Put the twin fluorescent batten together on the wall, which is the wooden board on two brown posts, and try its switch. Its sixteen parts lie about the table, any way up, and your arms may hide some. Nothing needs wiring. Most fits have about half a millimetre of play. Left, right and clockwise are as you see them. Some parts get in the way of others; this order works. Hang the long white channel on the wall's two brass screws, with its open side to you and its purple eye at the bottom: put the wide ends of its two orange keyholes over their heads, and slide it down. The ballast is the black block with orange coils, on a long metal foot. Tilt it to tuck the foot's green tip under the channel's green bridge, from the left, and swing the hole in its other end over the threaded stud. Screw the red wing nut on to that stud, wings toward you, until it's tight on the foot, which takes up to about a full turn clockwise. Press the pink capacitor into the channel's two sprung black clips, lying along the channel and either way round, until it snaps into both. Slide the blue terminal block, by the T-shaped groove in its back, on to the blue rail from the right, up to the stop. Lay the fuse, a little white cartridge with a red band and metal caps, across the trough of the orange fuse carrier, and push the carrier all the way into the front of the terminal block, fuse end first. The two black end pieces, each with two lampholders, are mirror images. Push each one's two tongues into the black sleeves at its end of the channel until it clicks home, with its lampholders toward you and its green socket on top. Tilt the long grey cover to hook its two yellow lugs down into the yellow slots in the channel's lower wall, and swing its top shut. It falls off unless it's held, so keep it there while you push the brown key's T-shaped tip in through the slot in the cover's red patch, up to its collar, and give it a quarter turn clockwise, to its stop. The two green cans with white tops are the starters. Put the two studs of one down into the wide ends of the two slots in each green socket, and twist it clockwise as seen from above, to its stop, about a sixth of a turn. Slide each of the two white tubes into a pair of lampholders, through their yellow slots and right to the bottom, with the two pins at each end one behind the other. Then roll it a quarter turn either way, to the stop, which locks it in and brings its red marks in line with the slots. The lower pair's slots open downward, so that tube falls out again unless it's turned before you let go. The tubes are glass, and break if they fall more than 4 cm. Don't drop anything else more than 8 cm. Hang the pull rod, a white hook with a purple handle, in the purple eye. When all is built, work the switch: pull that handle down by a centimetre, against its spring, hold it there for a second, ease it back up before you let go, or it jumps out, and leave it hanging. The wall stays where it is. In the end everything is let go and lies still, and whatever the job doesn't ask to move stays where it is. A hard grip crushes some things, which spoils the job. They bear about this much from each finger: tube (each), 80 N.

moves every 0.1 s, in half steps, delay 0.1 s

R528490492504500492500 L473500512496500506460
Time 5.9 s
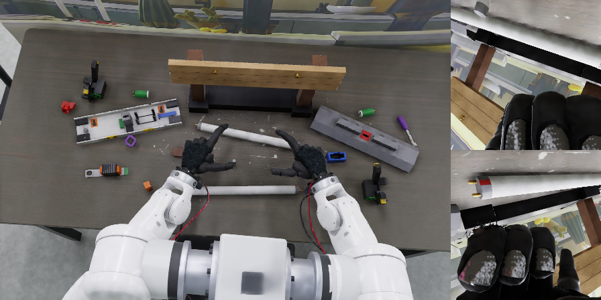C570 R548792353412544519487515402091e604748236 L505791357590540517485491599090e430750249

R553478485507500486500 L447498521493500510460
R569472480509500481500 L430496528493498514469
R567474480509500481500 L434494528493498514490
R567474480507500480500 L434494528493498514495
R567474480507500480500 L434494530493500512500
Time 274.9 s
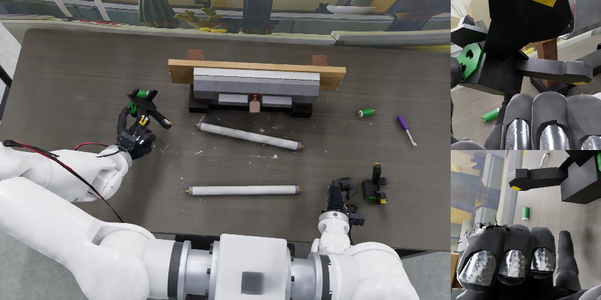C570 R606800328578560519521504402062e557742213 L449757372504470595554581523052e403666300

L523488515500528528490
L521490521500530528490e579446551
L520492525500530528490e589450553
L518494529500528528490
L518498529500528528490
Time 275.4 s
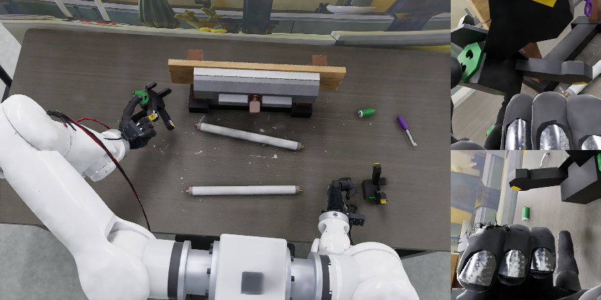C570 R606800328578560519521504402062e557742213 L456755377538477590536593509052e424652314

L518496529500528528490e599472540
L520496529500530528490e606478538
L518498525498528526490
L513498521499522522490
L509496519501518516490
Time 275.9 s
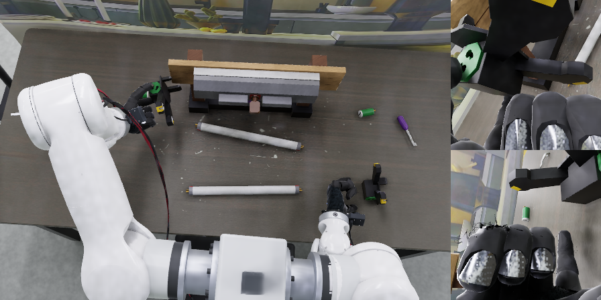C570 R606800328578560519521504402062e557742213 L460754383560488579517599502052e443647321

L507500510499510510490e561504516
L504500508499508510490e559506515
L506502508499512512490
L507498514501512512490
L507498514501512512490e557512511
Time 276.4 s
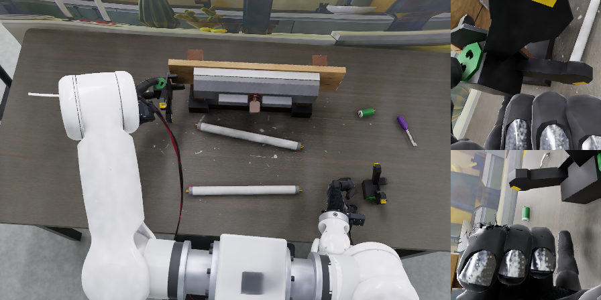C570 R606800328578560519521504402062e557742213 L462753386569495572507600500052e456647323

L507500512499510510490e565518512
L502502506498506506490
L498502502
hold
hold
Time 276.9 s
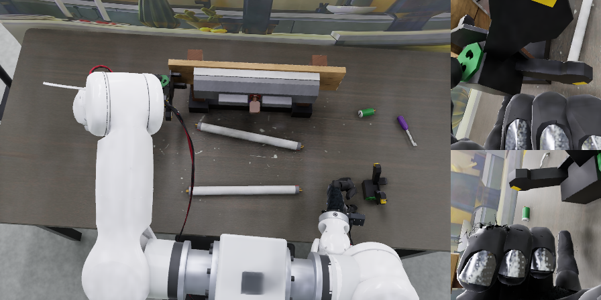C570 R606800328578560519521504402062e557742213 L463753388573499569502600499052e465649325

hold
L506500506
L512498507
L516500507e542514505
L514500507e553520507
L512504505
L510502505
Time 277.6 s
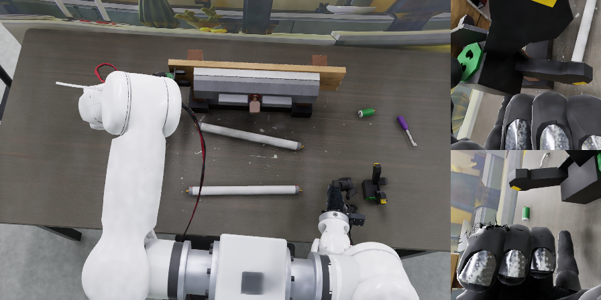C570 R606800328578560519521504402062e556742213 L467753389573499568502600499052e471652325

L510500505e530514502
L506500504e528514502
hold
hold
hold
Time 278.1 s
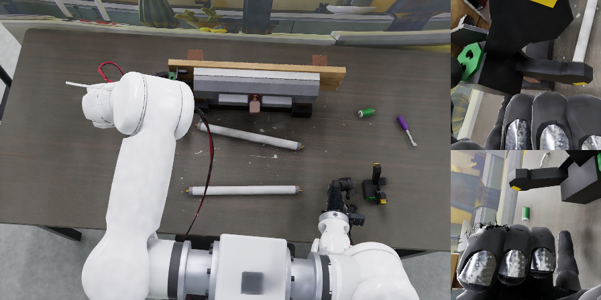C570 R606800328578560519521504402062e556742213 L468753390573499568502600499052e476653326

hold
L504500500
L508500500
L512500499
L512500499
L510498499e518504499
L510498499e518504497
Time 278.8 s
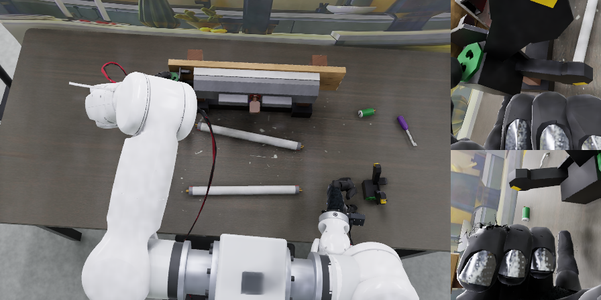C570 R606800328578560519521504402062e556742213 L470753390573499569502600499052e477653325

L510500499
L510500499
L512500499
L500500500
hold
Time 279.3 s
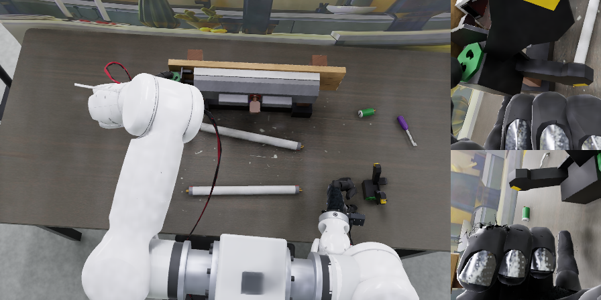C570 R606800328578560519521504402062e556742213 L471753390572499569502600499052e479654325

hold
hold
L496500498
L492500496502498500490
L492500496
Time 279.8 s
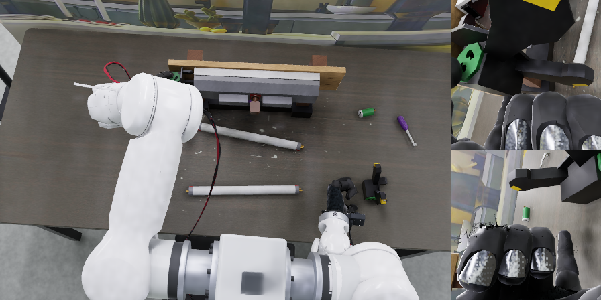C570 R606800328578560519521504402062e556742213 L471753390573499569502600500052e479654325

L496500498
hold
hold
L504500500
L508500500
L510500499500498502490
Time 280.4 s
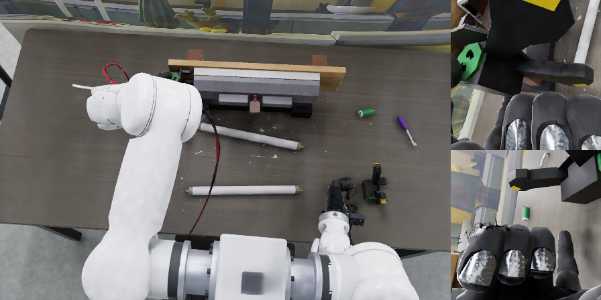C570 R606800328578560519521504402062e556742213 L471753390572498569502600500052e479653325

L512500499
L512500499500498500490
L514500499
L500500500
L500500500500500500490
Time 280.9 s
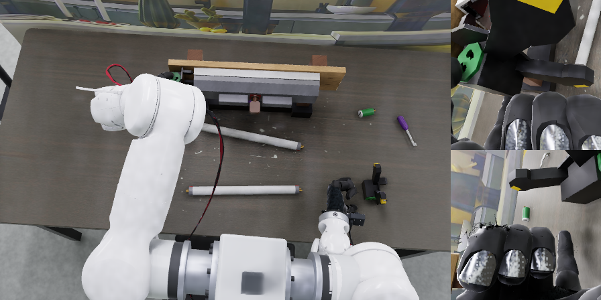C570 R606800328578560519521504402062e556742213 L471753390571499571501600500052e480653324

hold
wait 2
L504500498
L506502496498502500490
L506500496
L504498498
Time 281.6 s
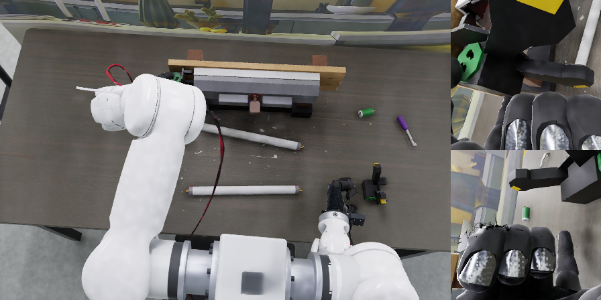C570 R606800328578560519521504402062e556742213 L472753390571499571501600500052e480653324

hold
L502498500e490492499
L502498502e488492499
L502498504
L502500504
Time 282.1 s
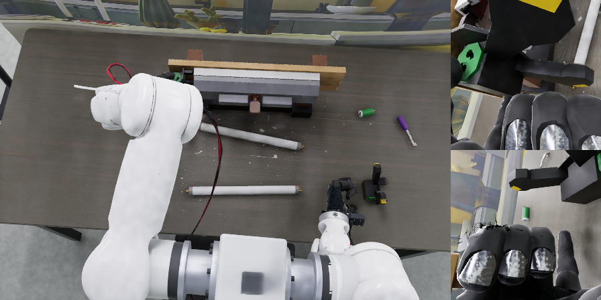C570 R606800328578560519521504402062e556742213 L472753390571500570501600499052e479652324

L500502504
L500502502
L500504500
L500504498
L500504498
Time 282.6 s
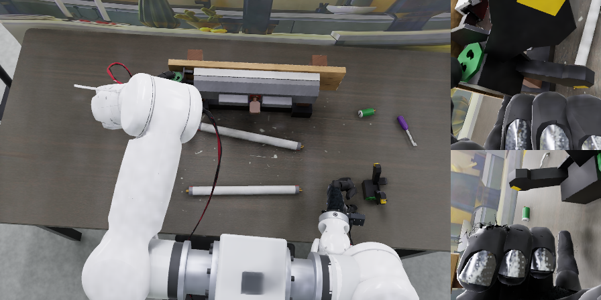C570 R606800328578560519521504402062e556742213 L472753390571499570501600500052e479652324

L500504496
L500504494
L500502494
L500500494
L500500498
